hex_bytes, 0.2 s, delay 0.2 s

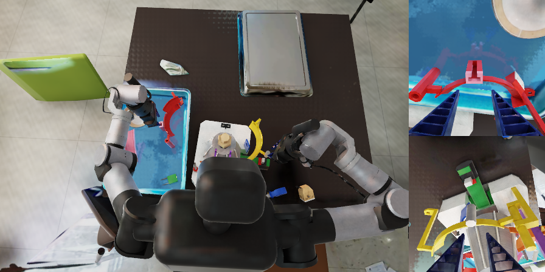R 256 1080 338, -25 96 12, -50 -2 -87, 31. L -226 1216 539, 20 98 2, -15 1 99, 46. Camera 1341, -1 94 35, 100 1 0

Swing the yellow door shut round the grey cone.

7F78027FC800800800B348008008008008008008AF
